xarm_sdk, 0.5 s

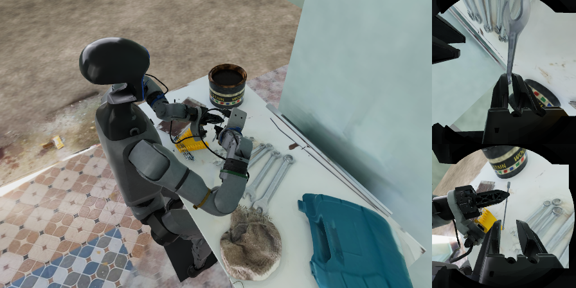R 270 -32 105, 28 73 -62, 68 -61 -40, 26. L 306 37 80, 83 -31 -47, -17 66 -73, 8. Camera -66 -517 783, 34 53 -78, 84 -54 0
right.set_servo_cartesian([270.2, -31.6, 104.7, -146.9, -42.3, 24.7])
right.set_gripper_position(267)
left.set_servo_cartesian([306.3, 36.8, 80.4, -122.9, 29.7, -128.3])
left.set_gripper_position(86)

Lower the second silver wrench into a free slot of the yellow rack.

right.set_servo_cartesian([271.4, -19.2, 103.2, -146.4, -42.1, 24.5])
right.set_gripper_position(258)
left.set_servo_cartesian([303.1, 38.0, 90.8, -115.0, 27.6, -122.6])
left.set_gripper_position(0)
